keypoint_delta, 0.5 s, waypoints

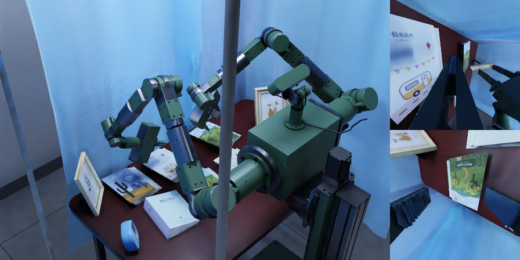R 69 1338 1721, 26 84 47, -49 53 -69, 86. L -133 1379 1614, 52 56 64, 35 -83 44, 0. Camera 1496, 0 63 78, 100 0 0

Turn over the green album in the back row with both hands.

R472562482504490505513499506 L499499500500500500500500500
